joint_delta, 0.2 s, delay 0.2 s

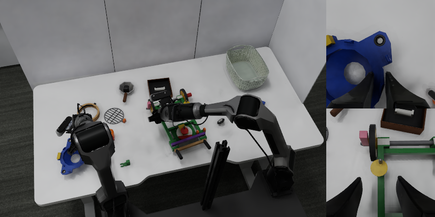R joints 59 122 -86 -43 42 77, 340 68 91, 57 11 -81, 18 -98 -1, 46. L joints 18 93 -43 17 32 -47, 278 409 61, 16 21 -96, 75 -66 -2, 15. Camera -433 230 1231, 57 -12 -81, -21 -98 0

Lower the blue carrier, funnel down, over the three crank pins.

R498496506497497505501 L499492496497511500485
